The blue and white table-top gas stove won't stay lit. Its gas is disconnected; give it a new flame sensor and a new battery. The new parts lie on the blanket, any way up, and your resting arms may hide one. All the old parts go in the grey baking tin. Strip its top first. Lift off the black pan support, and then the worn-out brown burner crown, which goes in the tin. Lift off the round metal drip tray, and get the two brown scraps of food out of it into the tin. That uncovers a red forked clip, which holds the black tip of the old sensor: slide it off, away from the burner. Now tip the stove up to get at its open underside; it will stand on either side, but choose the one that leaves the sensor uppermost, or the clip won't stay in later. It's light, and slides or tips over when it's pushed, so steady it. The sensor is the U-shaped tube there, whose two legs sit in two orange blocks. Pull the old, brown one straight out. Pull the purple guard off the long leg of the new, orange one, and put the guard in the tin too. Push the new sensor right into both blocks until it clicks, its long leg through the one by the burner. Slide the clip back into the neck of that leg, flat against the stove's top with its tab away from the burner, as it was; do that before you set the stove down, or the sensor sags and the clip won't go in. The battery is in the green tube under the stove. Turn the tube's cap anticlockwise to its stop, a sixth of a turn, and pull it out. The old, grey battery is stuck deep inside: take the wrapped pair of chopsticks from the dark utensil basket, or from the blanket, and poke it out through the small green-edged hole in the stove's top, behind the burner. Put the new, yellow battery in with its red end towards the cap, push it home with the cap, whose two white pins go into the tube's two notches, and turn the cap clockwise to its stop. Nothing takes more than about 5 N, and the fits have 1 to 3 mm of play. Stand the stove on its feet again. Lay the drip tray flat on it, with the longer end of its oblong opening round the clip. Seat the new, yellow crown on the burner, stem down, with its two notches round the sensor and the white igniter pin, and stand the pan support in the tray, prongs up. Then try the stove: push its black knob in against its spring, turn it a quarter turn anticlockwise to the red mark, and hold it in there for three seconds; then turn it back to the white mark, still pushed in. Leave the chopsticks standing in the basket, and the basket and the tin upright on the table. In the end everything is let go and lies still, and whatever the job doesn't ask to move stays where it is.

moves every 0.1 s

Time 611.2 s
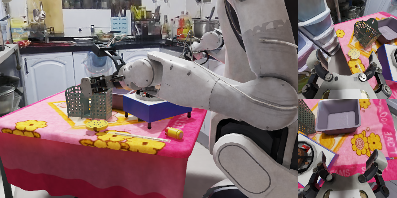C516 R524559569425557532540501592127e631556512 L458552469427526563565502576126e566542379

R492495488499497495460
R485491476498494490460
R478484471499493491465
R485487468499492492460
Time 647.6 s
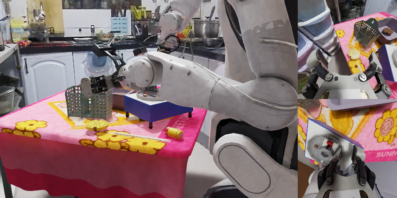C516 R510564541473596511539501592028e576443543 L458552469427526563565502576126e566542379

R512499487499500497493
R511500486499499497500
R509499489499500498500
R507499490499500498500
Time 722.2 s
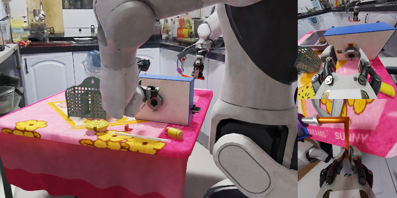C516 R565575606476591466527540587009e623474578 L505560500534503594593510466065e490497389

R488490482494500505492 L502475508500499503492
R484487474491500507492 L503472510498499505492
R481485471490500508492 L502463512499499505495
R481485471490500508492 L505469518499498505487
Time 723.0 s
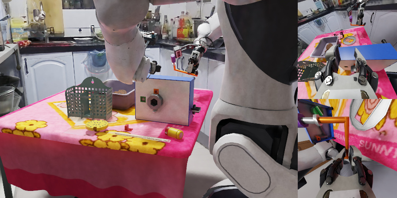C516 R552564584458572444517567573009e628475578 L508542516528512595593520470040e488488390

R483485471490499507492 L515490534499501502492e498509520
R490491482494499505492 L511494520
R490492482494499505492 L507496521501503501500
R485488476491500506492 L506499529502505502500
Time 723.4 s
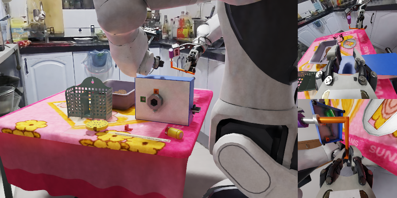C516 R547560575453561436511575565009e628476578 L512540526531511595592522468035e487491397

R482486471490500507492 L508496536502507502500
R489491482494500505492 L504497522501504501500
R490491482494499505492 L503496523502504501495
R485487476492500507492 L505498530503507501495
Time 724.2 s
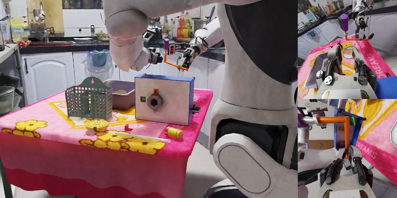C516 R537552559446540426498587549009e628481579 L515538547545507589585528455031e489495419

R492493485495500504492 L503499518501504500500
R493493488496499503492 L503500514501503500500
R494495491496499502492 L502500511501502500500
R495496492498500502492e501507500 L503500509501502500500
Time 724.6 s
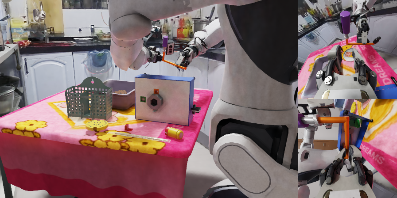C516 R535550554445534424495590544009e627481579 L515537552549506587583529452031e491496425

R496497494498500502492e504508500 L503501508500502501500
R496495494497500502492 L503501507
R496496495 L502500507501502500500
R496496495498500502492 L502500507
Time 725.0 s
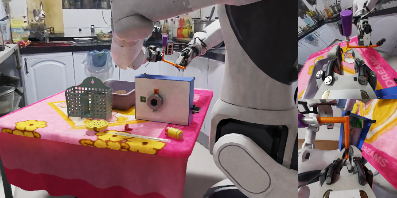C516 R534549552444531423493591541009e628483579 L516537555550505586582530450031e492497429

R496497496 L502501505500501500500
R498499497 L503501502
R499498499e502504500 L502501500
R499498499e502504500 L502501500
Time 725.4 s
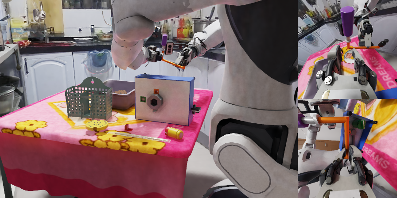C516 R533549552444530423492591541009e628484579 L516537556551505586581530450031e493497430

L502501500
L502501500
L503501500
L503501500
L502501500
L502501500
L502501500
L502501500
L502501500
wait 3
L504500504
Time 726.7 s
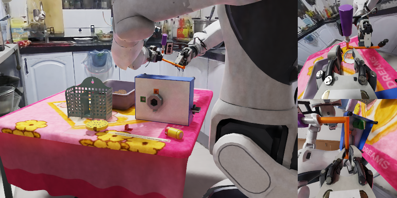C516 R533548551443529423492591541009e628484579 L517537556551505586581529450031e493497431

L507501508500499500500
L507500509499498500500
L504500504
L503499504
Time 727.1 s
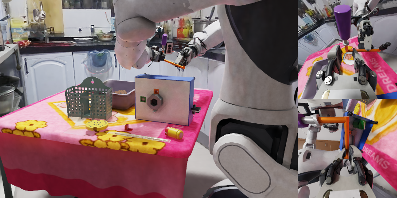C516 R533548551443529423492591541009e628484579 L519537558550506586582529451031e494498432

L502500506
L503500507
L503501506
L502501506
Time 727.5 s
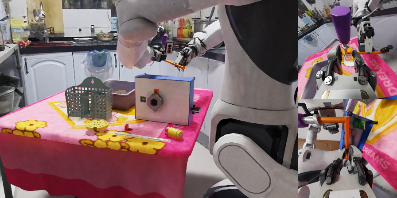C516 R533548551443529423492591541009e628484579 L521537561550506586582529450031e495498434

L500501504500499500469
L499500502500499500469
L500500500500500500482
L501501500500500500488
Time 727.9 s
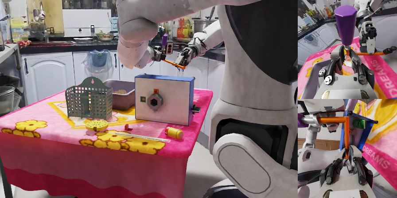C516 R533548551444530423492591541009e628484579 L520537562549506587582529451013e495498435

L501501500500500500488
L501501500500500500488
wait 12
R499500501500500500520
R499500501500500500520
R501501499501499500515
R504503496 L496496501
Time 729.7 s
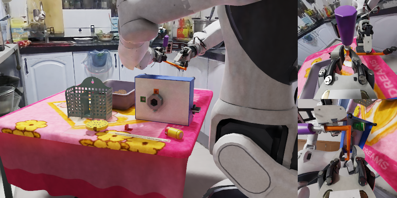C516 R532548552442529424492591541027e628484579 L522538562550506586582529451013e495499435

R504503496 L496496501
R504504496 L496497501
R504504496 L496497501
R505504496 L496497501
R505504496 L496497501
R513498508 L496497500
R521493519 L496497500
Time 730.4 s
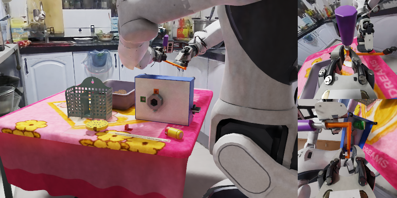C516 R534546555443529423492591540027e630484578 L521538562550506587582529451013e495499434

R515496517 L497498500
R504496500504497501500 L496500486496499496490
R499493489507494501500 L494501471492498492490
R498490487506494501500 L494501469492498492490
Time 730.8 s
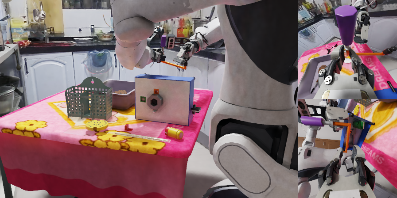C516 R535543556444532424489588545027e632483578 L519539554548509587585519451013e492497427

R493490480507493502500 L497500469492499492490
R488490472510491503500e495496501 L497501467491499491490
R487489469509491503500e493496501 L495502469492498492490
R486488470509491504505 L496502468492498492490e495499467
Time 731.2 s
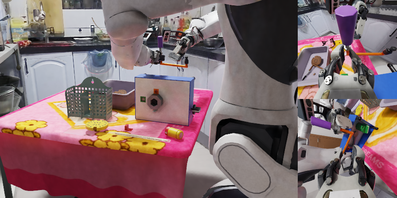C516 R529538547449539423481582555028e630480578 L518539542547514587588502452013e488495415

R486490469510491503505 L497502466491498491490e496499465
R487489470509491503500 L496501468492498491490
R488490471510491503500 L497502469491499492490
R486490471511491503500 L496503467490498491490
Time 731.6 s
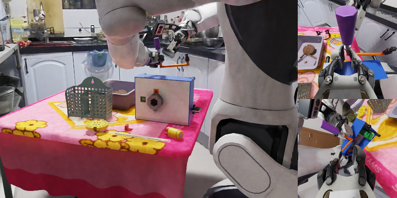C516 R522533536454547425471572563031e624476578 L516541529547520586588484455013e487493403

R487490471510492502500 L495502469492498492490
R488490471510492502500 L496503468492499492490
R487490470510491503500 L495503466491498492490
R487490472510491503500 L495502468491498493490e505496471
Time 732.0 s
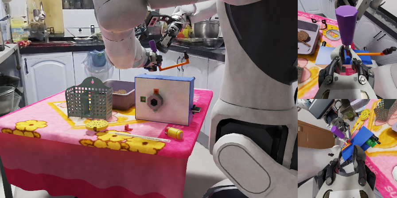C516 R515527525459555427462562568031e615470577 L514542515548526584586468461013e488489391

R487491473510492503505 L496502468491498492490e506497472
R487491473511492503505 L496501469492498491490
R489492474510492502500 L495503471493498492490
R494496484506494501500 L497502482495499496490
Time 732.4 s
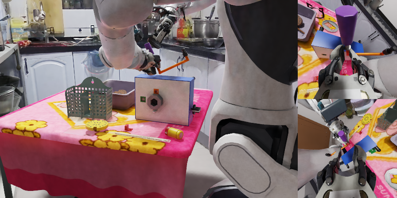C516 R509522515462561430453552571035e607464574 L512543504549530582583454468013e490487382

R495499489506496501500 L499501493
R495499489506496501500
R496497487505495501500
R497500491505496501500
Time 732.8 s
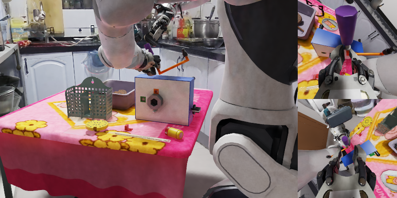C516 R506520511464564433448546572035e602461572 L512543503549530582583453468013e490487381

R498501493505497500500
R499501494504498500500
R499501494503498500500
R500502494503497500500
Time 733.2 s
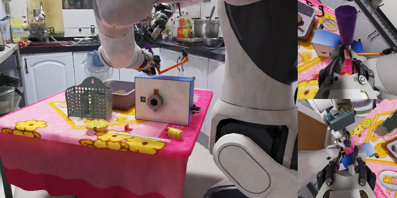C516 R504519508464566434447543573035e600460571 L512543503549530582583453468013e490487381

R499502495504497500500
R499502496504498500500
R501503498503498499500
R503504499
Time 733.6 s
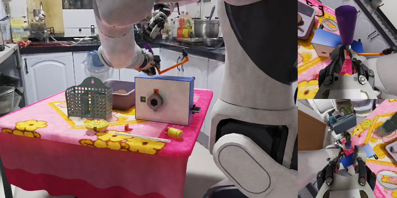C516 R503518507465568435445541573035e598459570 L512543503549530582583453468013e490487381

R503504500
R503504500
R503504500
R503504500
R504504500
R502503500
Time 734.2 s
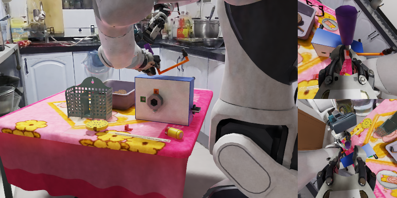C516 R503519507466568436445541573035e598458569 L512543503549530582583453468013e490487381

R502503500
R502502500
R502502500
R502502500
R502502500
R502502500
R501502500
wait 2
R498506497498501501500
R496510495497502502500
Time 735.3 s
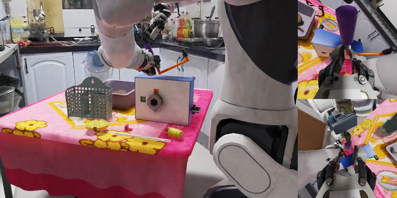C516 R503520506464567435445541572035e598459570 L512543503549530582583453468012e490487381

R497512495497501501500
R499508497
R498506497
R497505496
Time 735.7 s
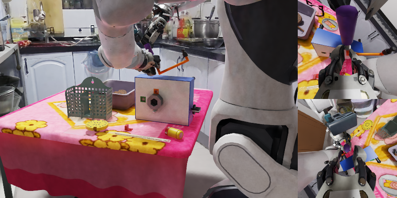C516 R502523504464565434445542572035e597461570 L512543503549530582583453468012e490487381

R497506495
R497505496
R498505496
R497505496
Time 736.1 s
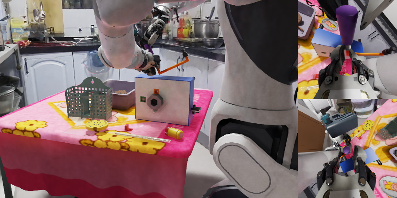C516 R501524502464565434445542572035e595461569 L512543503549530582583453468012e490487381

R498504497500500500465
R499502500500501500465
R500501501501501500478
R500501501501500500479
